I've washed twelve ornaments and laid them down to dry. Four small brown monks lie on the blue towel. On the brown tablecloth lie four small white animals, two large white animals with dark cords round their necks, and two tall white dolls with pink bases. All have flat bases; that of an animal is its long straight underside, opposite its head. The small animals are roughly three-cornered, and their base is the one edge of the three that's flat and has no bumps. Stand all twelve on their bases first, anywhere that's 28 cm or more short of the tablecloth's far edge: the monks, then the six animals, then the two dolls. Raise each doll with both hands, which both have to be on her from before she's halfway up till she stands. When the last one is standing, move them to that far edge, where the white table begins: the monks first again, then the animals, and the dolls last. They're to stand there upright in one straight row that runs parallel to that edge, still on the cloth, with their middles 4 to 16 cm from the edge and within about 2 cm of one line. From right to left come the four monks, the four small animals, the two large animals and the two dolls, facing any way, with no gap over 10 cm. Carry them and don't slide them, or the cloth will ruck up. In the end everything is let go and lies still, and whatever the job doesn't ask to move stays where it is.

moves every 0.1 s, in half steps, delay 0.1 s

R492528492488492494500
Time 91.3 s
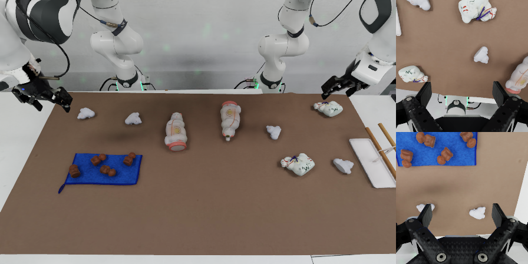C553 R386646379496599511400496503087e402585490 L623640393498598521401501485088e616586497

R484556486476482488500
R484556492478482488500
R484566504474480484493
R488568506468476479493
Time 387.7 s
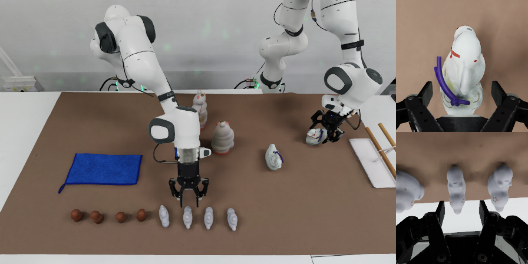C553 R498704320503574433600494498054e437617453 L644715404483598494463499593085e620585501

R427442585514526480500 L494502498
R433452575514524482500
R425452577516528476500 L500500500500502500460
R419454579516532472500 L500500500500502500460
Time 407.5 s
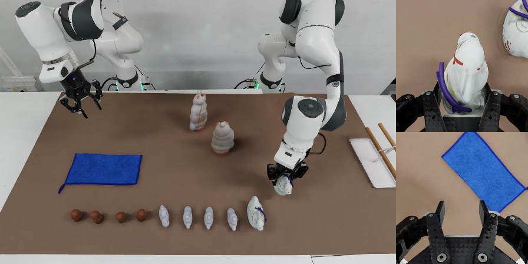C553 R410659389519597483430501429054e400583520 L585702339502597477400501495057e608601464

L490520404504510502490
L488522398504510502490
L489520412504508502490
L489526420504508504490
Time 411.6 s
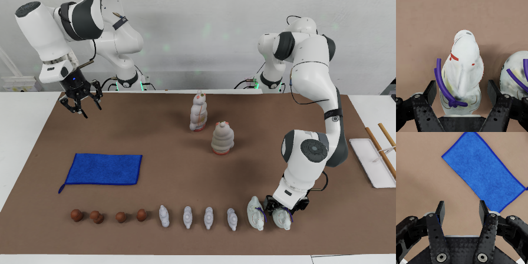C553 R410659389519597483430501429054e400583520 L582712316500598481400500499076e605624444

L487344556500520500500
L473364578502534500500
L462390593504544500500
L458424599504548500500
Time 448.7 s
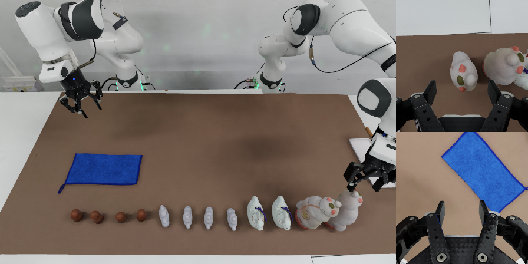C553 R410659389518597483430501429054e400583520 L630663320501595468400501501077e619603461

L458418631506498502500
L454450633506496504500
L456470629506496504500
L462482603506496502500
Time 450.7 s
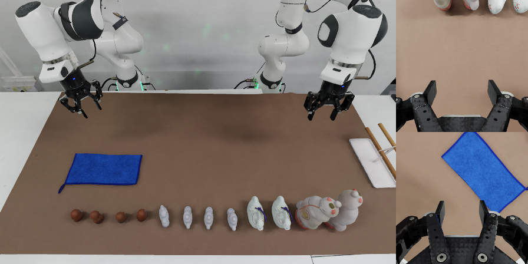C553 R410659389518597483430501429054e400583520 L613655380502597475400502501077e613584517

L477502544498496504500
L477496536496496506500
L479492532496496506500
L479490530496496506500
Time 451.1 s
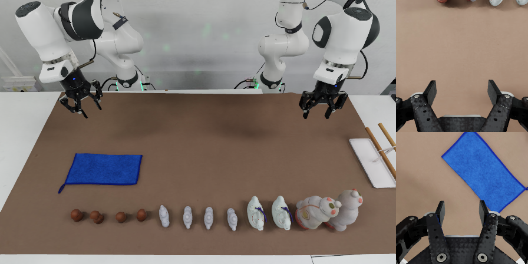C553 R410659389518597483430501429054e400583520 L612659385502597476400502501077e613584521

L480490528496496506500
L478490528496496506500
L478488524496496506500
L480484520496496506500
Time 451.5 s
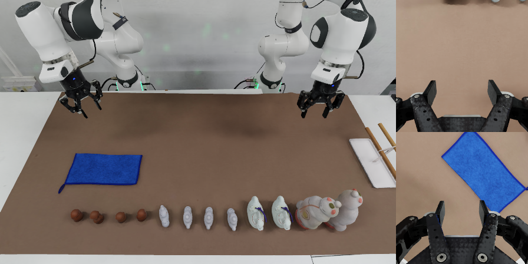C553 R410659389518597483430501429054e400583520 L612661387502597476400502501077e613585523

L482480516496496506500
L482478514496496506500
L482478512496496506500
L484480512498498506500
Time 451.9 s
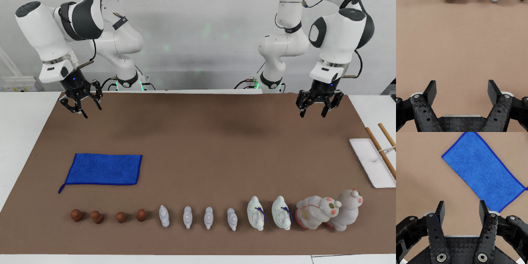C553 R410659389518597483430501429054e400583520 L611660388502597475400502500077e613585524

L490488510
L494494508
L498500506
L498504502
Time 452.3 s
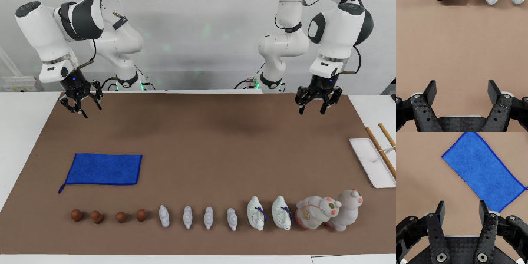C553 R410659389518597483430501429054e400583520 L609658389501596473400501500077e613585527

hold
hold
hold
hold
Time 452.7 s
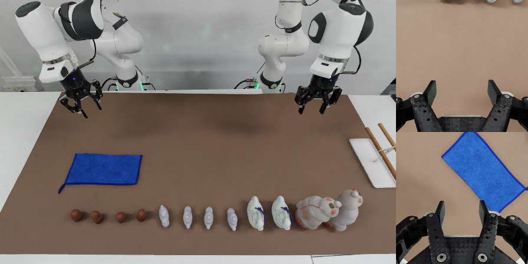C553 R410659389518597483430501429054e400583520 L609658390500597474400500499077e613585527

hold
L500500496
hold
L500500496
L500500496
L500500496
L500500496
L500500496
L500500496
L500500496
L500498496
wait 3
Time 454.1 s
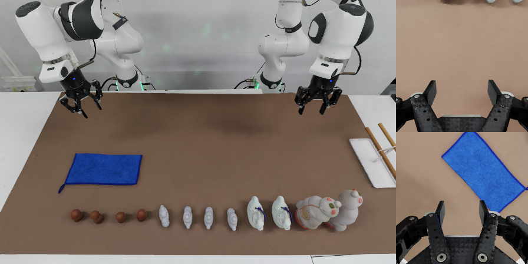C553 R410659389518597483430501429054e400583520 L609658390500597474400500500077e613585526

hold
hold
hold
hold
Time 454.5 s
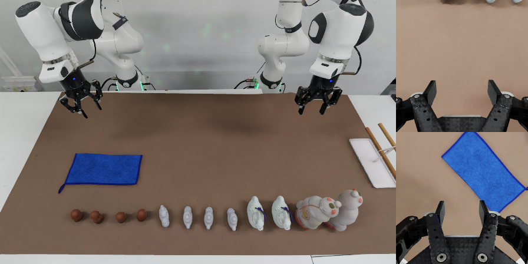C553 R410659389518597483430501429054e400583520 L609658390500597474400500500077e613585526

hold
hold
hold
hold
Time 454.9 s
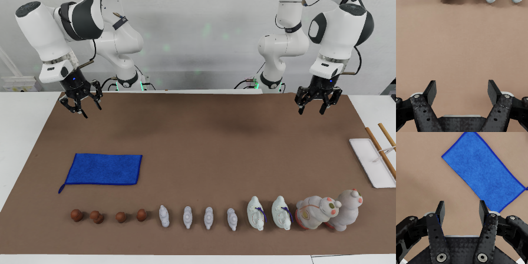C553 R410659389518597483430501429054e400583520 L609658390500597475400500500077e613585526

hold
hold
hold
hold
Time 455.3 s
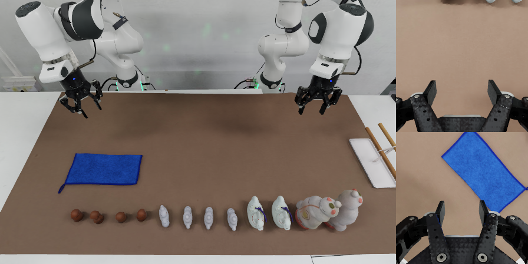C553 R410659389518597483430501429054e400583520 L609658390500597475400500500077e613585526

done
